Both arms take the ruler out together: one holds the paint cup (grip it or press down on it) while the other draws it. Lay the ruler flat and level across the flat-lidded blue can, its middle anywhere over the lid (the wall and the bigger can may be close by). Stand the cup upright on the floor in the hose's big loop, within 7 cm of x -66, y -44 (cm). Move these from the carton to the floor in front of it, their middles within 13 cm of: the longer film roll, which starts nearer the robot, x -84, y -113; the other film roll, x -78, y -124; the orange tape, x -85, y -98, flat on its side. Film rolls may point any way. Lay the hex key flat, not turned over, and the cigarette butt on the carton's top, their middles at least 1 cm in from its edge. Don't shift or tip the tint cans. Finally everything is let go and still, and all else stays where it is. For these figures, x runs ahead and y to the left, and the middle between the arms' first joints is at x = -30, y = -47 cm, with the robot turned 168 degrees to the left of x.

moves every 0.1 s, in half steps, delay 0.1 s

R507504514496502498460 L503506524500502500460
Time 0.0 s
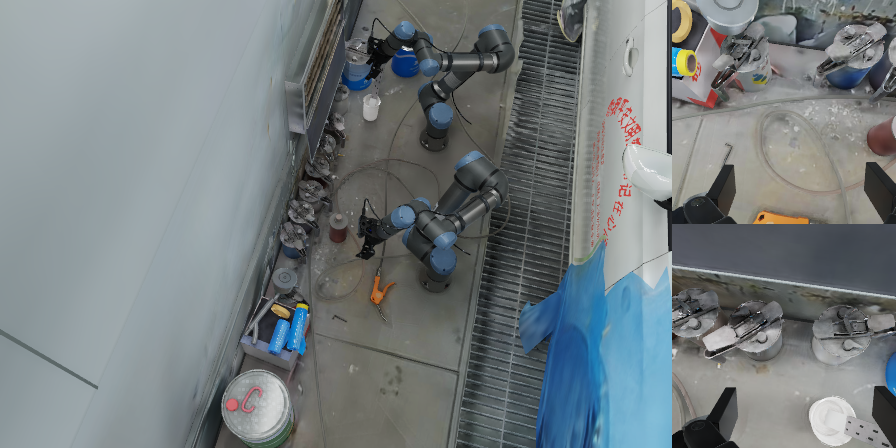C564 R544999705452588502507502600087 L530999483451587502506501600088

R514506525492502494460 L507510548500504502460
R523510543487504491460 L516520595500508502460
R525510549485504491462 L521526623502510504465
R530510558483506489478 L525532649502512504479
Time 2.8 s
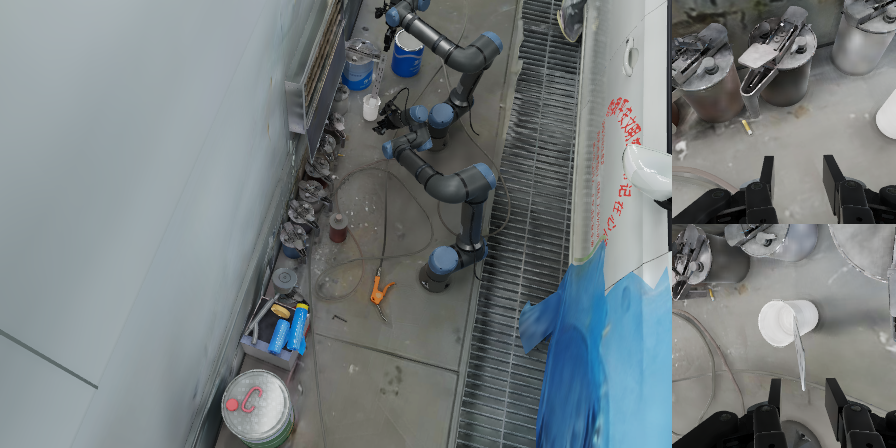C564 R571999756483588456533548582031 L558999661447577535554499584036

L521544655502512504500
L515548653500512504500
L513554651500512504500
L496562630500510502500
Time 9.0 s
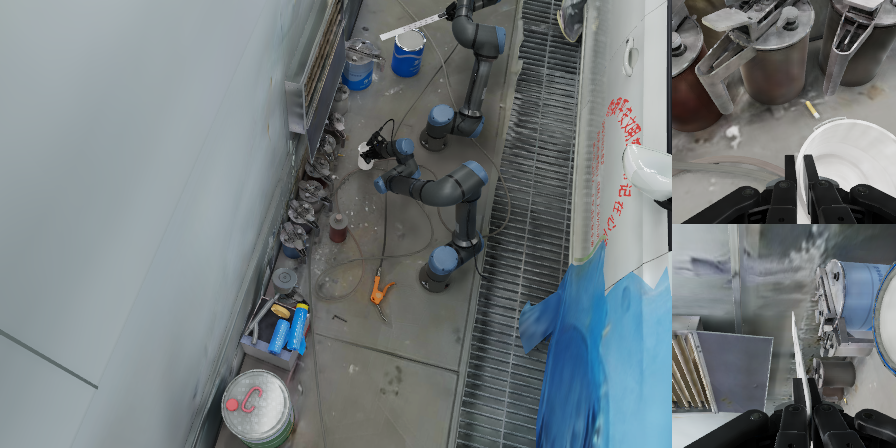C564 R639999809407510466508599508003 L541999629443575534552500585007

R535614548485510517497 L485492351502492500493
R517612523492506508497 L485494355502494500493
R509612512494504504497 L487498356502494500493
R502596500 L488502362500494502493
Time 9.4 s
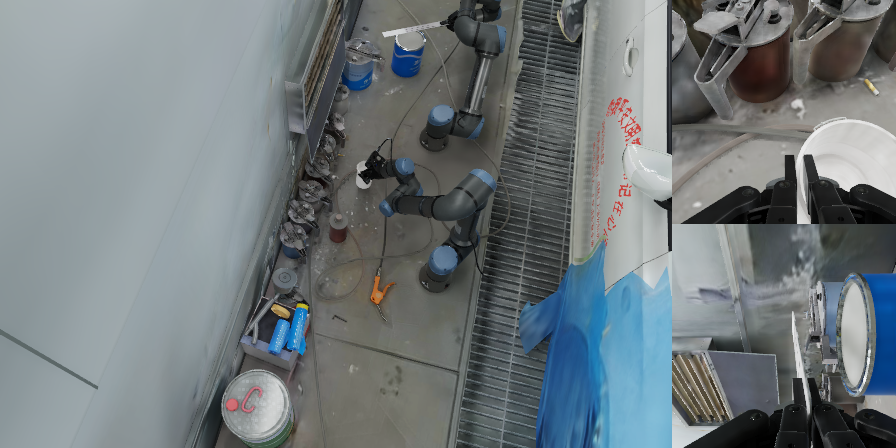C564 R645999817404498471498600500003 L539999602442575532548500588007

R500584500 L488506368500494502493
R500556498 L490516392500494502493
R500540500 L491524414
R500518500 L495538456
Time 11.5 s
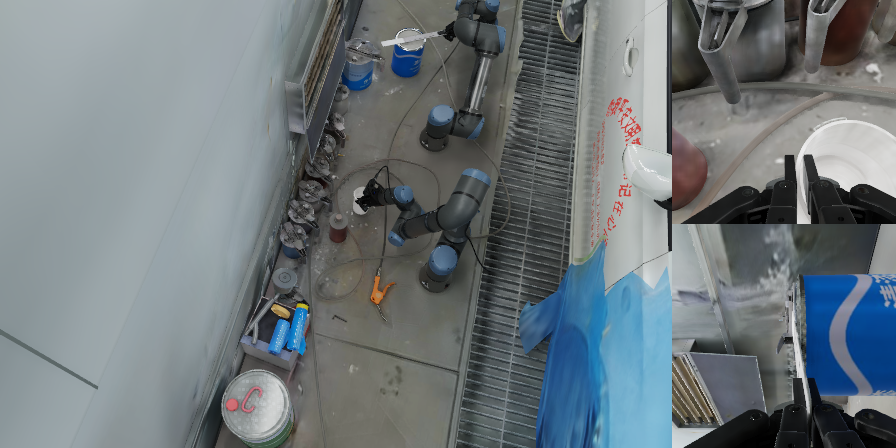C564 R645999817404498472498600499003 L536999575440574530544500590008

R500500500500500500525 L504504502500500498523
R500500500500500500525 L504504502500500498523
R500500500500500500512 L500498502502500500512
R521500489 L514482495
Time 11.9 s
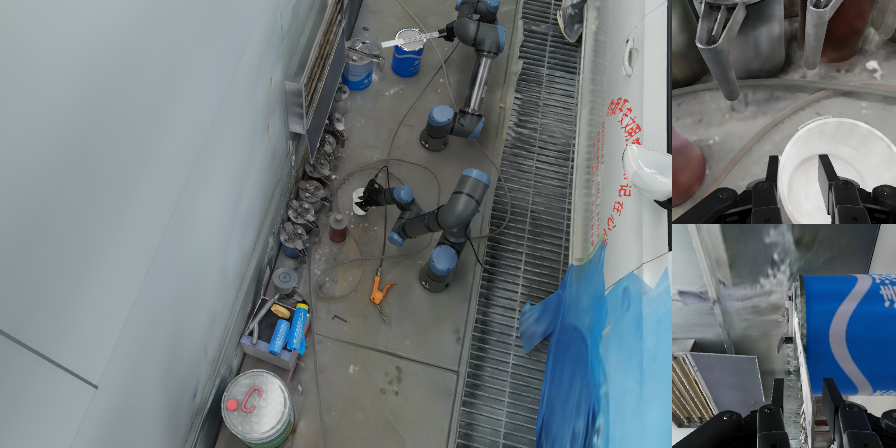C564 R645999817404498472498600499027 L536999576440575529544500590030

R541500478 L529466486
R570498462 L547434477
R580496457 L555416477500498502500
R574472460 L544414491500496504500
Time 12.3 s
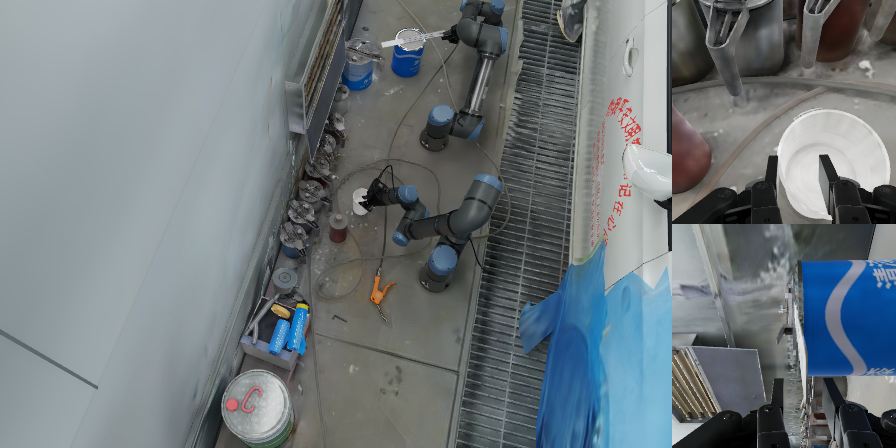C564 R653999813404498472498600498028 L542999573440575530544500590030

R556448469 L529430508500494506500
R535436482 L508454560502492508500
R525444488 L502470598505490510500
R512466495 L494496637505488510500
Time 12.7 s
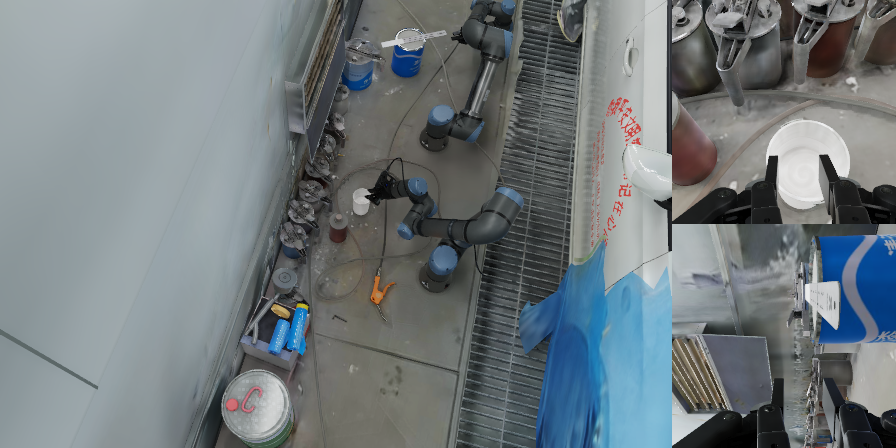C564 R662999807404497472498600498028 L547999578436572528541500591030

R506482498 L491508645503486510500
R500492500 L489524653503486510500
R500494500 L487530653503486512500
R500494500 L489544649505486512500
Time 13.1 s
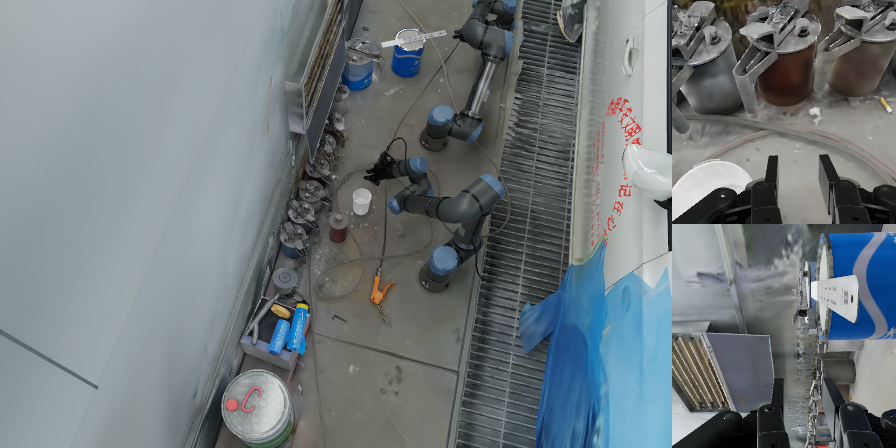C564 R663999807404497472498600498028 L545999604430567524533501594030

R500494500 L489552645505486512500
R500496500 L490566639505488510500
L490574635503488510500
L484586629503488510500
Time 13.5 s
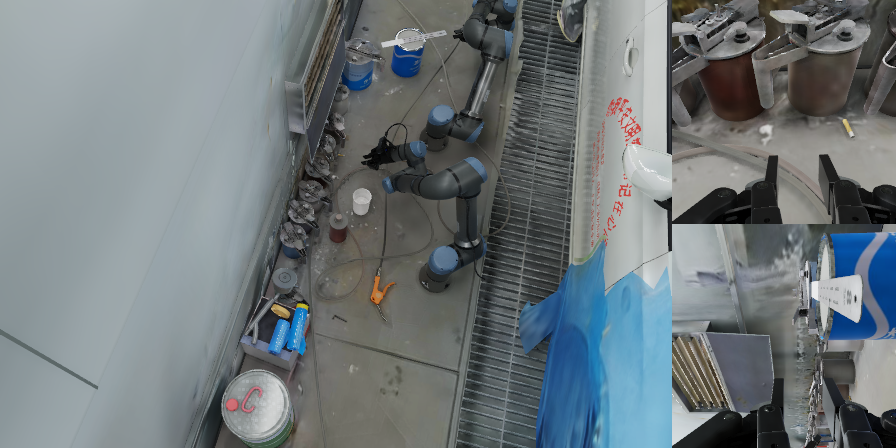C564 R663999807404498472498600499028 L543999630424562520525500597030

L479592623503488510500
L466588600502490508500
L457580581502492506500
L453556545
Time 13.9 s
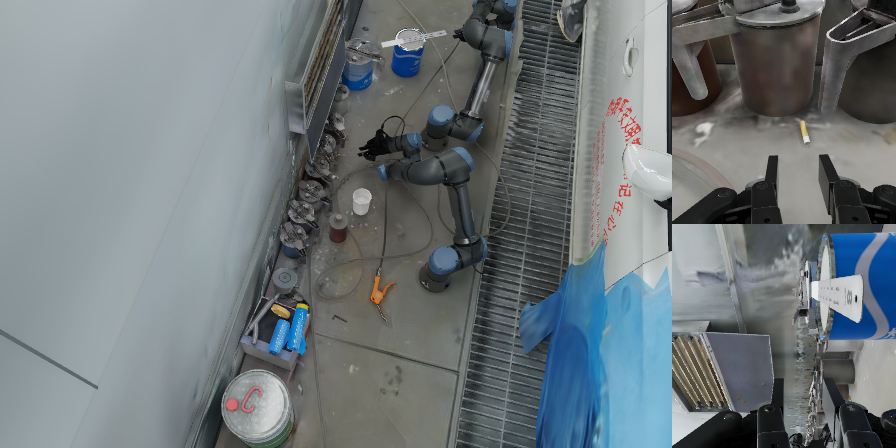C564 R663999807404498472498600499028 L538999651419557515519500598030

L457540525
L476516503
L490508503
hold
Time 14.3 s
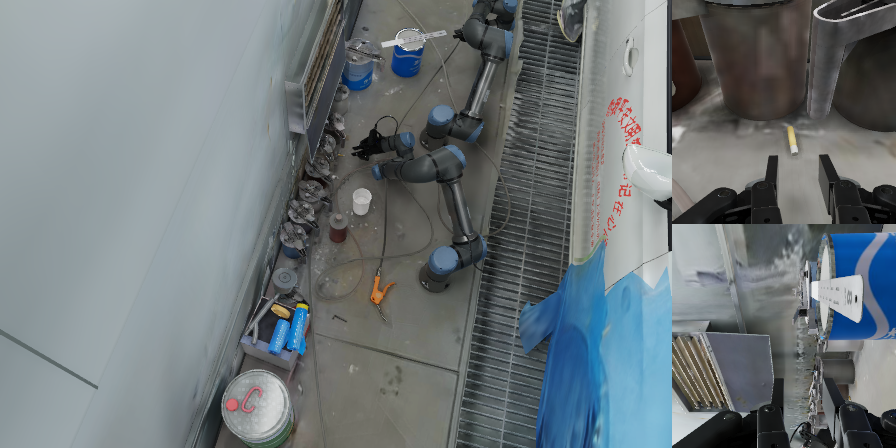C564 R663999807404498472498600499028 L532999655419556514517500599030

hold
L476514503
L454528507
L434542510
L435546512
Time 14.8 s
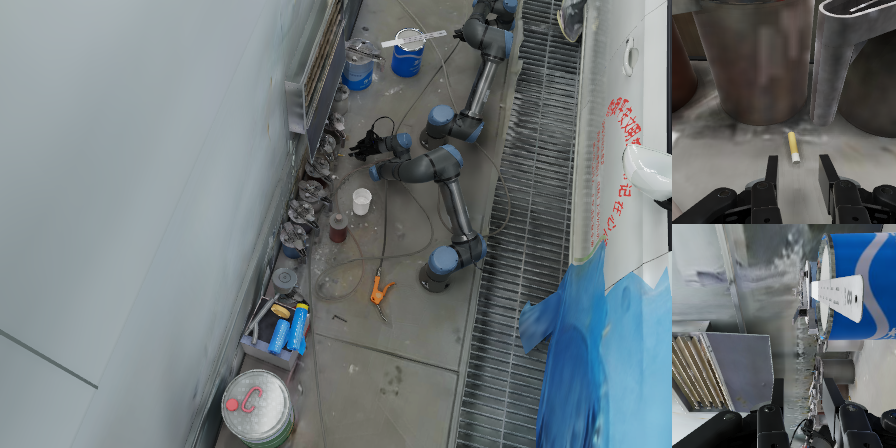C564 R663999807404498472498600499028 L527999656419556514517500599030

L448536509
L462526506
L484510503
L492506500
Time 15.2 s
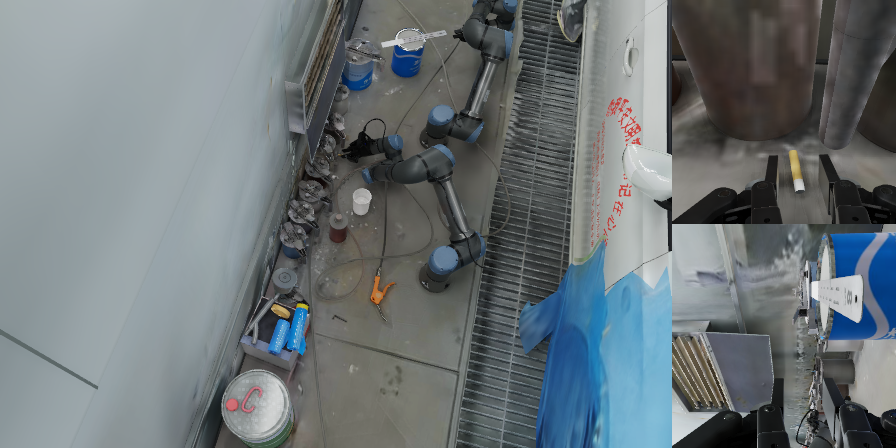C564 R663999807404498472498600499028 L519999657419556514517500599030

hold
hold
L500500500500502500470
L500498500500502500470
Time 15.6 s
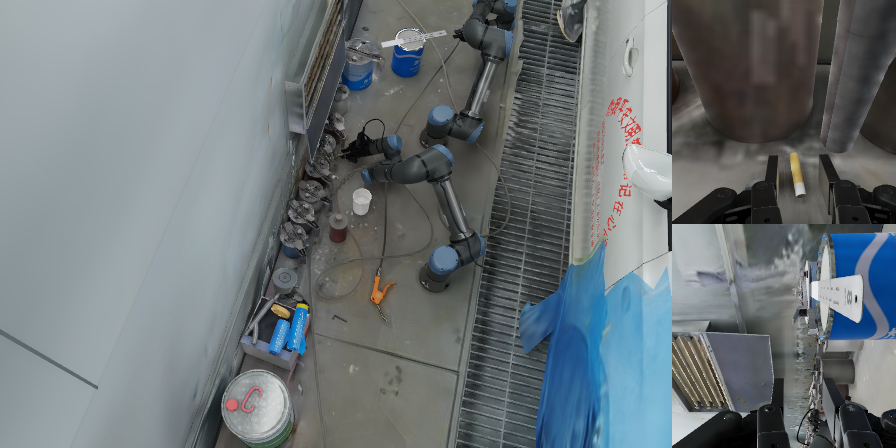C564 R663999807404498472498600499028 L518999657419556514517500599030

L500498500500500500471
L498496500500498500486
L498496500500500500494
L500498502500502500494
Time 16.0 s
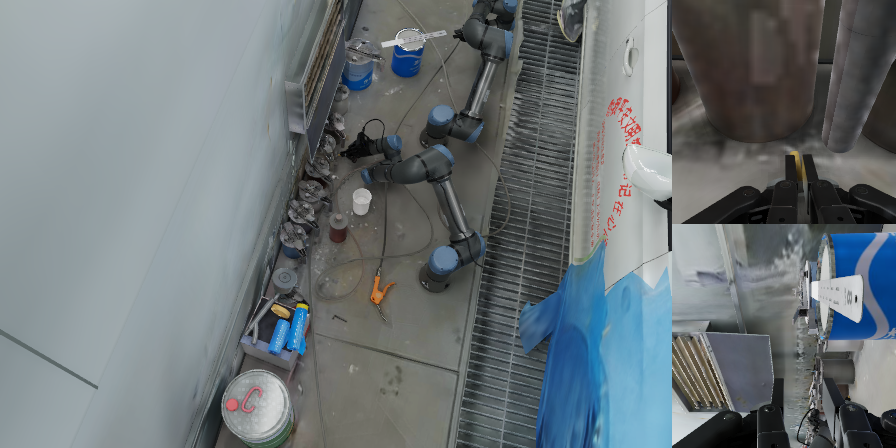C564 R663999807404498472498600499028 L518999657419556514517500599007

L500498502500500500494
hold
hold
hold
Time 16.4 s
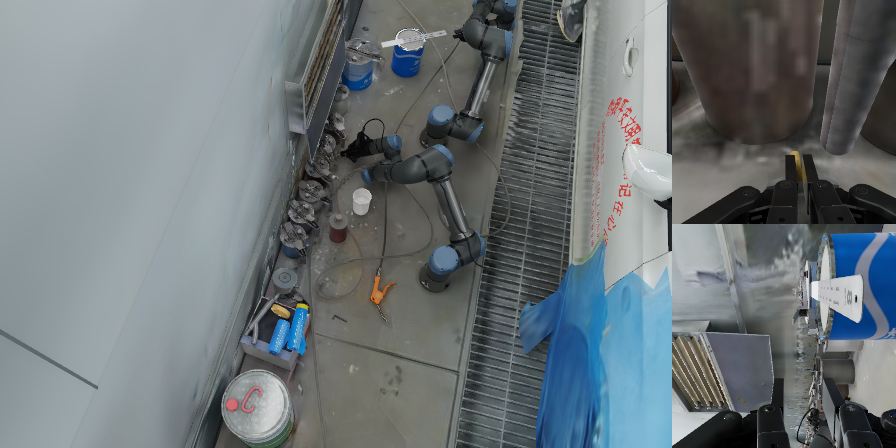C564 R663999807404498472498600499028 L518999657419556514517500599007

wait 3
L522486495
L542472492
L575446486
L591432483
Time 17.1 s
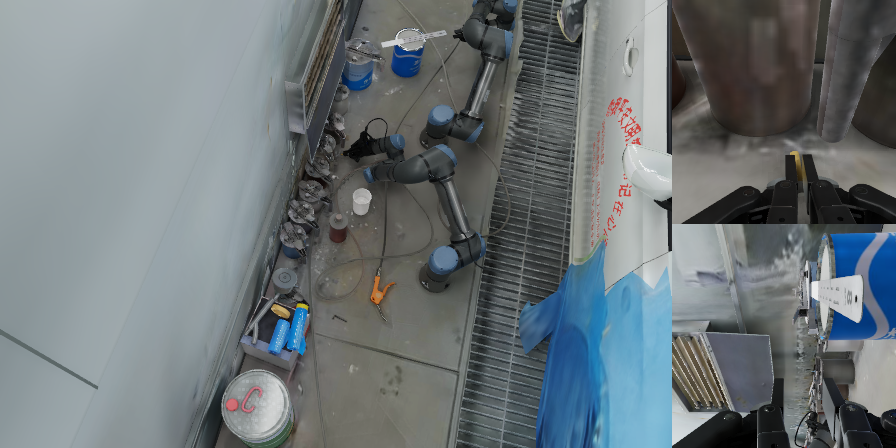C564 R663999807404498472498600499028 L523999656419556514517500599007

L595422476500502498494
L583424473
L545420441500502496494
L517414411500500494494
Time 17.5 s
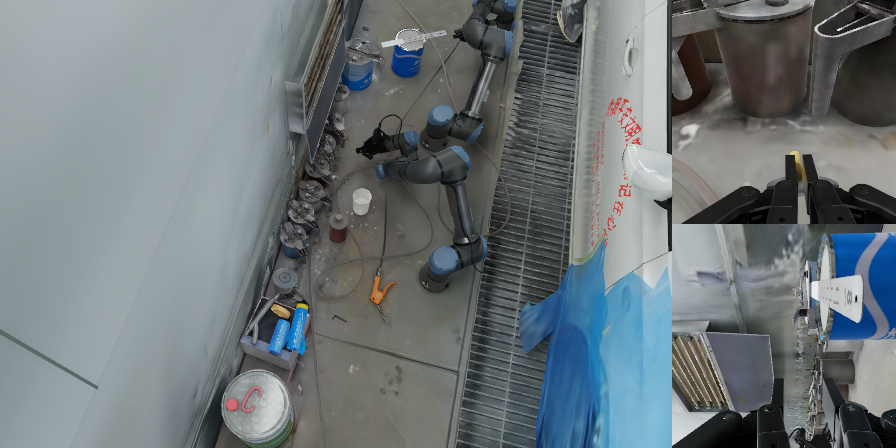C564 R663999807404498472498600499028 L538999652419557515518500598007

L479412379498500492494
L464414374498500494494
L450422367498502494494
L446424367
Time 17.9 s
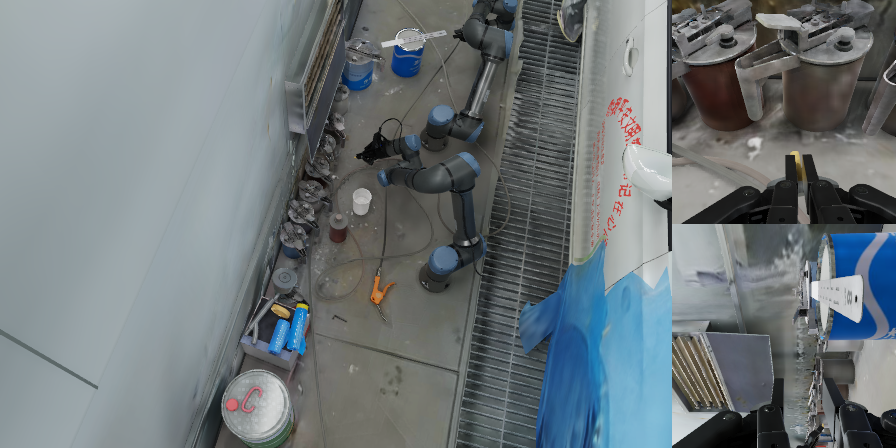C564 R663999807404498472498600499028 L536999631422561514518500598007

L442426365500502494494
L440426367500500494494
L440426367500500494494
L440428367500500494494
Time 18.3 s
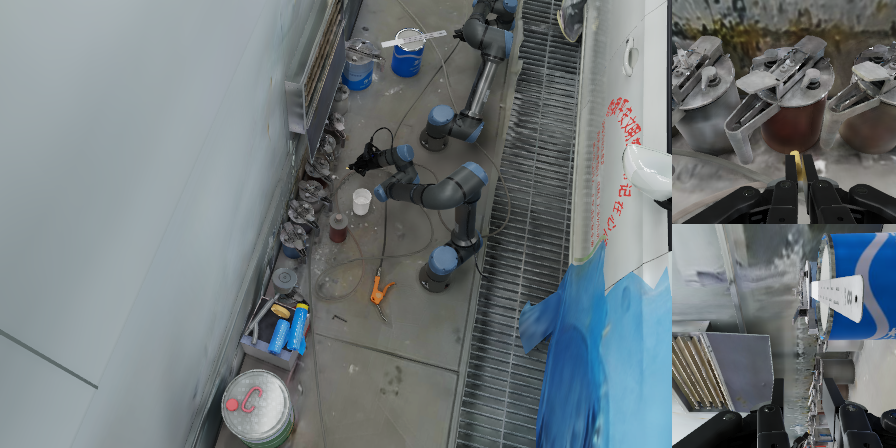C564 R663999807404498472498600499028 L525999607424564515519500598007

L440428367498502494494
L440428365498502494494
L440430367498500494494
L440430365500500494494
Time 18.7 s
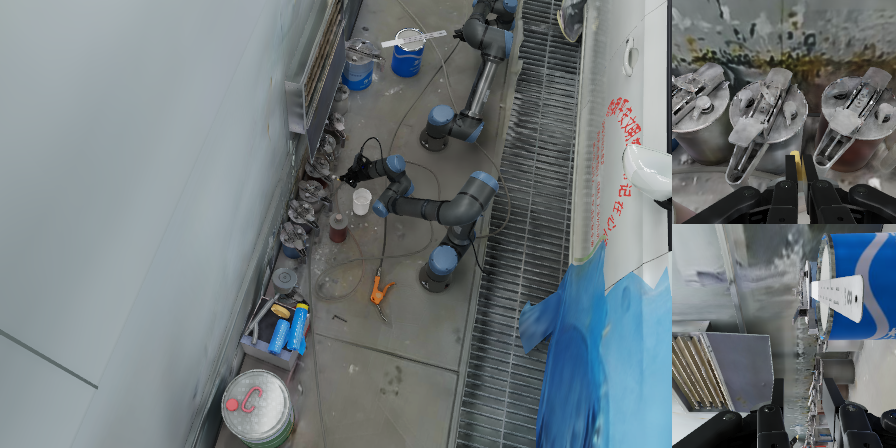C564 R663999807404498472498600499028 L515999583427566515520500598007

L440430367
L440426365500502496494
L440426367498500494494
L440426365498500494494
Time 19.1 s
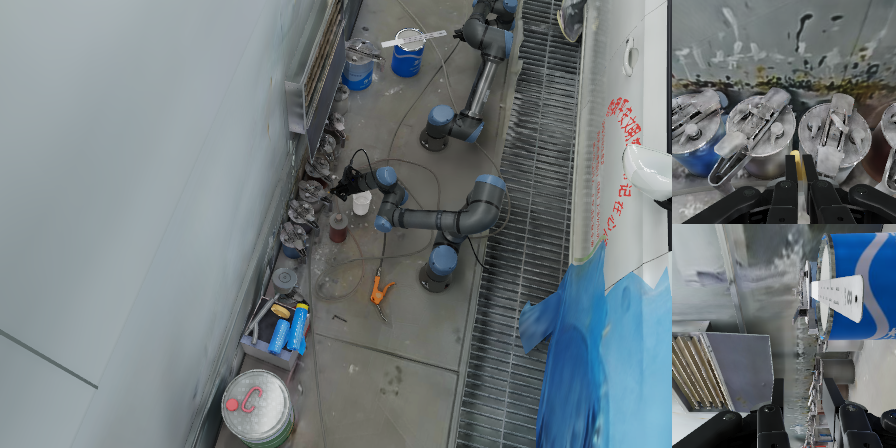C564 R663999807404498472498600499028 L504999559429569515521500598007

L440428367498500494494
L440430365500502494494
L438430365500502494494
L438434363500502494494
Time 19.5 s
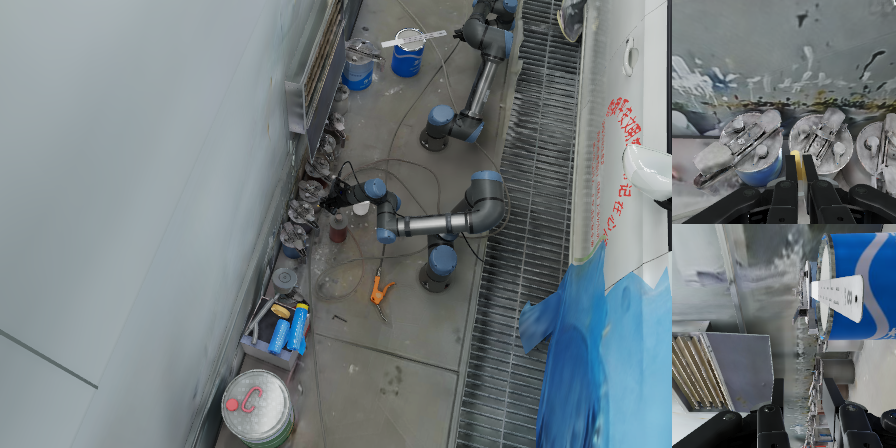C564 R663999807404498472498600499028 L493999535432572515521500598007

L438438361498500494494
L438444359498500494494
L435452358498500494494
L435460358500502494494
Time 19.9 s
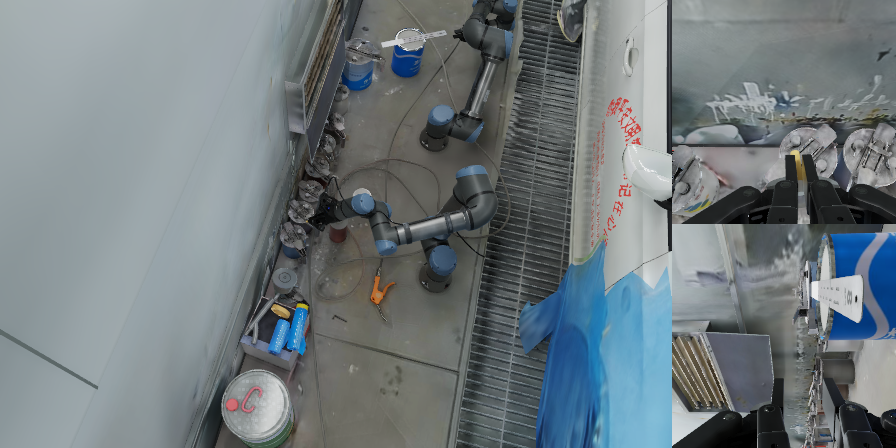C564 R663999807404498472498600499028 L482999511435574514522501598007

L433470356500502492494
L435476354500502494494
L433488352498500494494
L433496350500500494494
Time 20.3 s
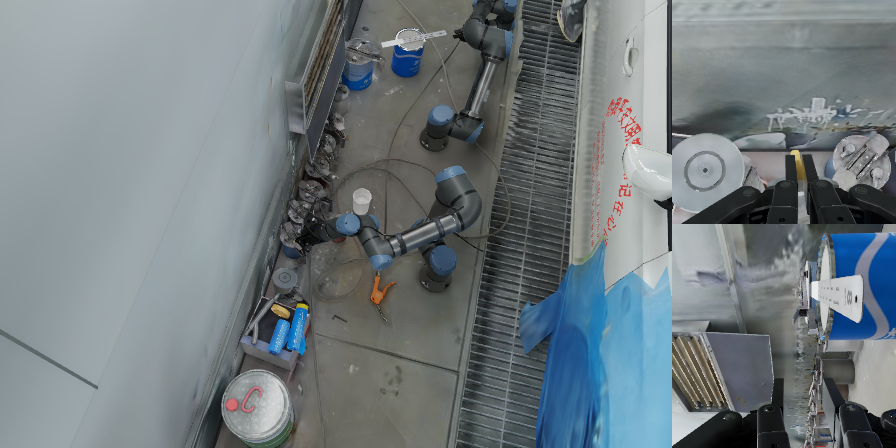C564 R663999807404498472498600499028 L470999485438577514523500597007

L433512350500500492494
L433522352500502492494
L435540356498502494494
L435548356498502494494
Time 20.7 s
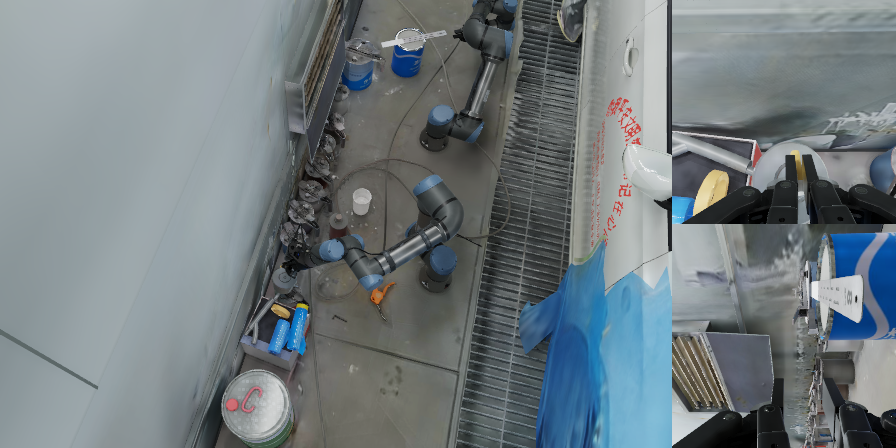C564 R663999807404498472498600499028 L459999458441579514523500597007

L437560357500500494494
L438564359500500492494
L442576367500500492494
L444584371500502492494
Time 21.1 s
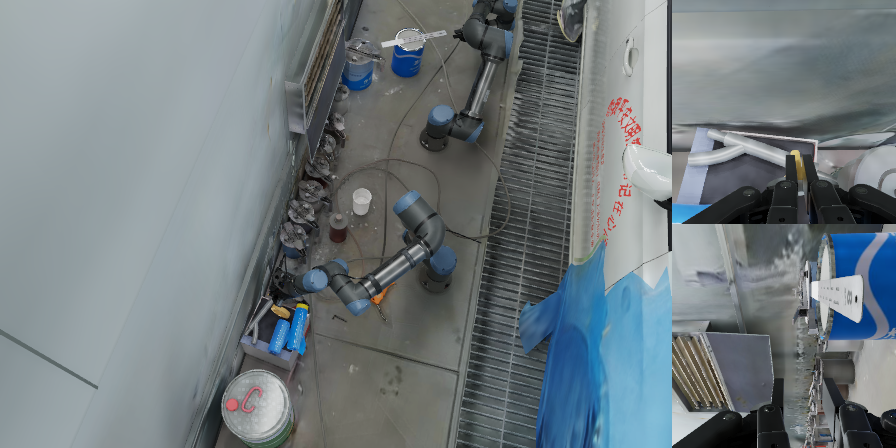C564 R663999807404498472498600499028 L447999433444582514524500597007

L456602398500502494494
L465612422500502494494
L484628463
L495640482500500494494
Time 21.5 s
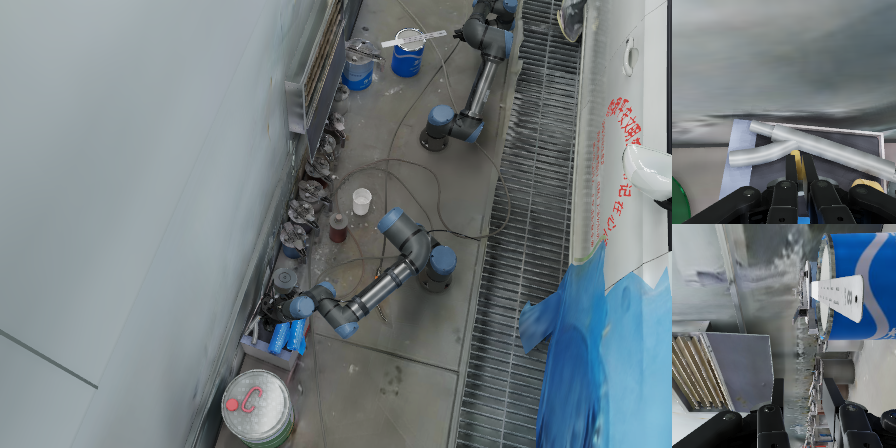C564 R663999807404498472498600499028 L440999416447584514525500597007

L502622498
L500600498
L498562500
L500546500
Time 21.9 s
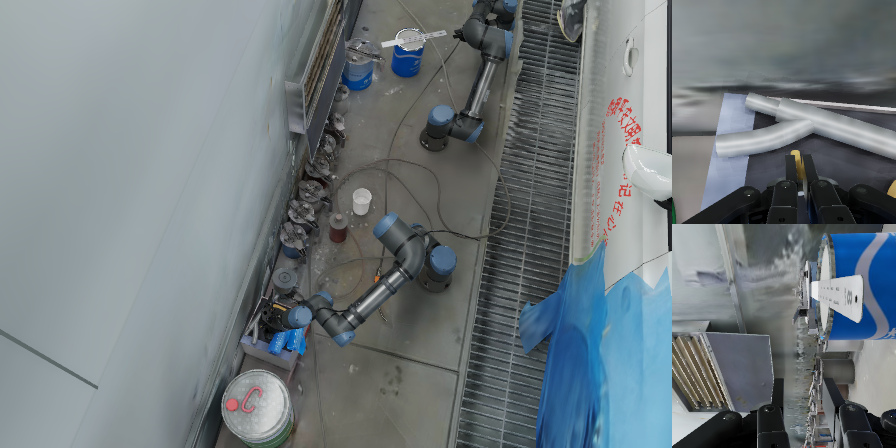C564 R663999807404498472498600499028 L440999415449585514525500597007

L500522500
L500514500
L500506498
L500506498
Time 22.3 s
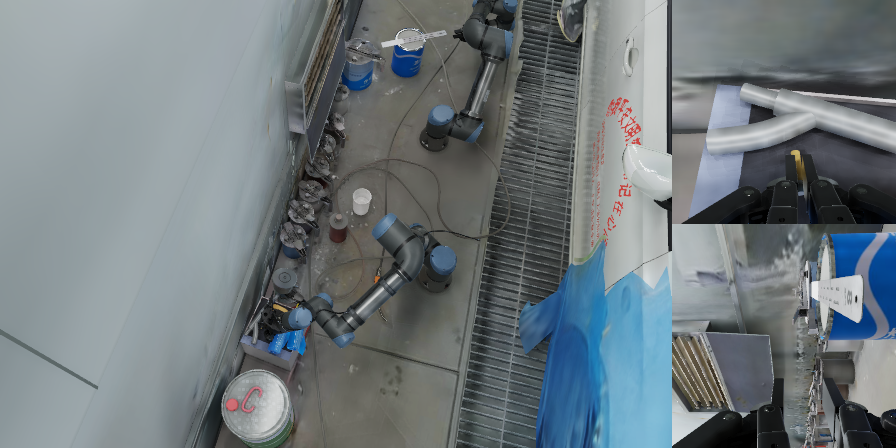C564 R663999807404498472498600499028 L439999415449585514525500597006

L500504498
hold
hold
hold
L500500500500500500540
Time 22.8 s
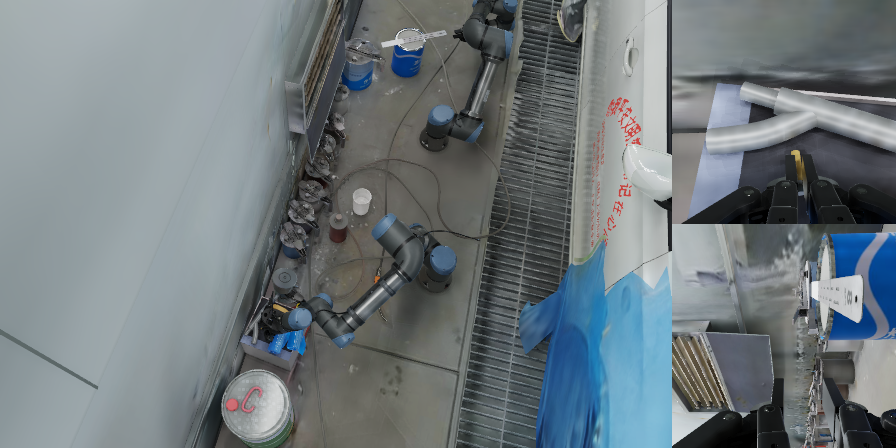C564 R663999807404498472498600499028 L439999415449585514525499597006

L500500500500500500540
L502474500500498500540
L502450500502496500528
L516416497514478499516
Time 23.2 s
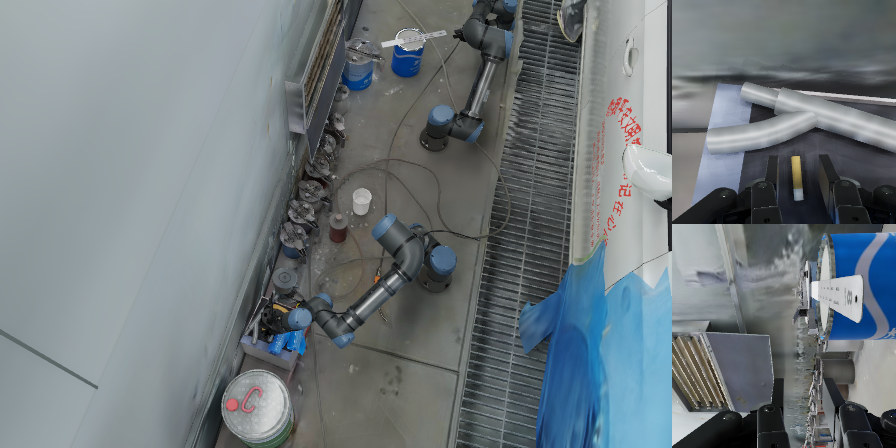C564 R663999807404498472498600499028 L440999415449585514524499597036

L530402492524462499500
L541398490532448496500
L541404490534448496500
L544418491534446496500
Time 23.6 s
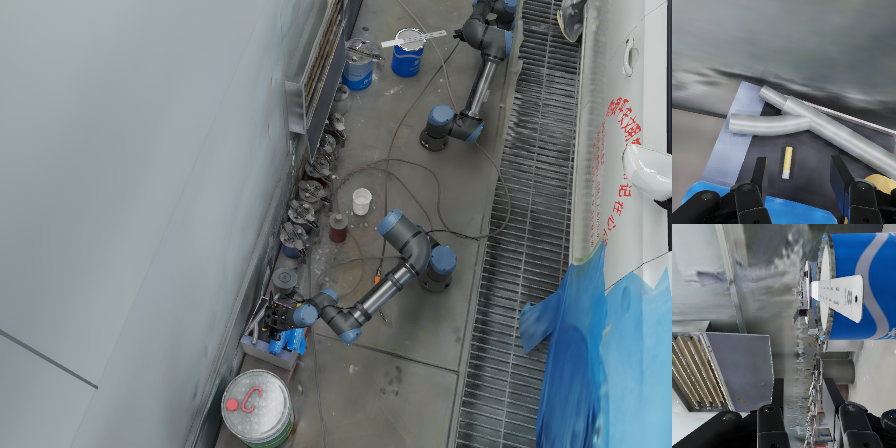C564 R663999807404498472498600499028 L445999413448584514501484599046

L548428493536446496500
L556452495534446496500
L562468494536446496500
L566488494534446496500
